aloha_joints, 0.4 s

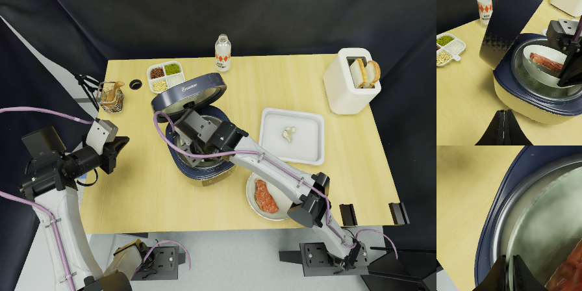R joints 55 134 139 -64 -6 13, 311 158 209, 21 47 -86, 71 -67 -20, 5. L joints 26 71 73 -59 52 49, 304 318 324, 66 -55 -51, -64 -77 1, 0. Camera 17 57 939, 40 1 -92, -2 -100 -2
[0.460, 1.234, 1.281, -1.021, 0.909, 0.852, 0.00, 0.955, 2.346, 2.428, -1.122, -0.096, 0.224, 0.06]

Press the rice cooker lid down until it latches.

[0.460, 1.234, 1.281, -1.021, 0.909, 0.852, 0.00, 0.910, 2.452, 2.409, -1.029, -0.184, 0.504, 0.01]
